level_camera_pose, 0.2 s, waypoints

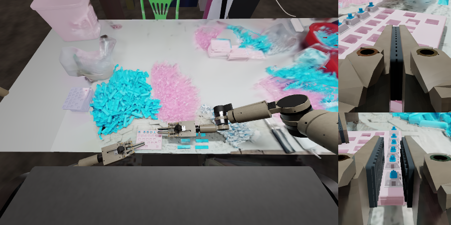R -49 598 163, -98 18 0, 1 1 100, 12. L -146 616 97, 91 20 36, 37 0 -93, 0. Base. Head 0 66. Camera 640, -1 91 41, 100 1 0
R488650291402518500501501600012 L463654274591520536537500407000 B500500500 E500500

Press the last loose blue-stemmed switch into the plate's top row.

R488648291402519501501500600021 L464654274
